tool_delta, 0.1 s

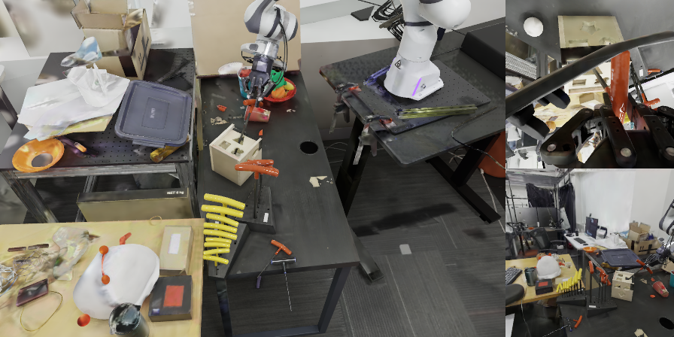R 6 928 1112, -23 71 -67, 88 -14 -45, 20. Camera 1167, 0 76 65, 100 0 0

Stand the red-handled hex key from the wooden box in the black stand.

R472519441500505504480
